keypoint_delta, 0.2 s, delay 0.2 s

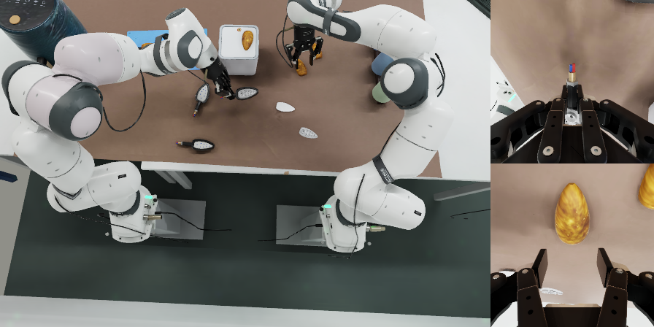R 233 1097 674, 13 88 -45, 96 -1 27, 57. L -47 1071 530, 44 83 -35, 6 36 93, 15. Camera 1145, 0 97 24, 100 0 0

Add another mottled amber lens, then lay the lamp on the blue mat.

R501519500495499498504500500 L500500500499494486501505514
